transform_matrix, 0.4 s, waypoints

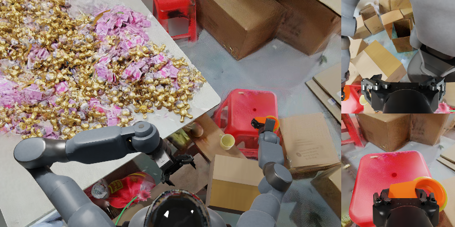R 641 -482 47, 66 -12 -74, -18 -98 0, 70. L 221 -32 487, -28 -47 -84, -60 77 -23, 103. Camera 35 4 1595, 38 2 -92, 3 -100 -2
right matrix: 0.730 -0.177 0.660 0.641 -0.131 -0.984 -0.120 -0.482 0.671 0.001 -0.741 0.047; gripper: 0.070
left matrix: -0.751 -0.598 -0.280 0.221 -0.435 0.767 -0.471 -0.032 0.497 -0.232 -0.836 0.487; gripper: 0.103

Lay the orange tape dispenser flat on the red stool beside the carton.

right matrix: 0.728 -0.176 0.663 0.642 -0.131 -0.984 -0.118 -0.481 0.673 0.000 -0.739 0.048; gripper: 0.035
left matrix: -0.751 -0.598 -0.280 0.221 -0.435 0.767 -0.472 -0.032 0.497 -0.232 -0.836 0.487
